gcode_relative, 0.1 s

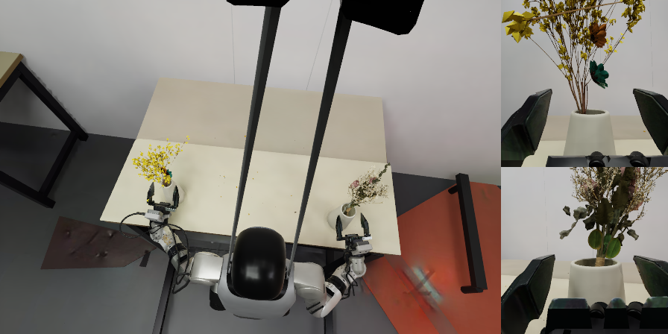R 225 -310 132, 90 19 39, 21 -98 0, 75. L 262 345 152, 82 -4 56, -6 -100 1, 76. Camera -87 26 1029, 46 3 -89, 9 -100 2

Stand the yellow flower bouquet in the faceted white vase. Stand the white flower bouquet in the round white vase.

T1 G91 G1 X-9.4 Y-1.8 Z-1.9 A0.0 B0.0 C0.0 S75.7
T2 G91 G1 X-9.6 Y0.3 Z-2.6 A0.0 B0.0 C0.0 S76.3
